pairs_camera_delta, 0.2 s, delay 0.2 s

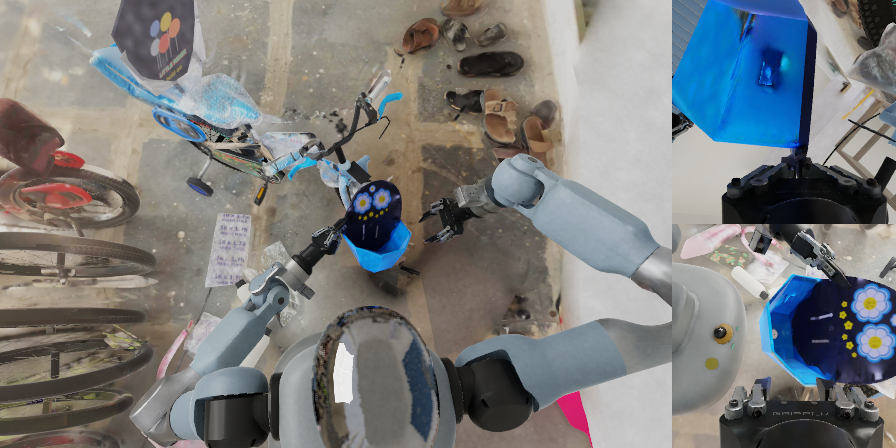R 222 18 1064, -45 34 82, -21 -94 28, 51. L 40 -19 1132, 71 -69 15, -50 -34 80, 4. Camera 1659, -2 -32 -95

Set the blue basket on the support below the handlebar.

R: position x=-29 y=+9 z=-17 rotation rx=+1.3 ry=+0.4 rz=-9.8 grip=-1 | L: position x=+21 y=-34 z=-18 rotation rx=+10.1 ry=-2.5 rz=+4.1 grip=-4
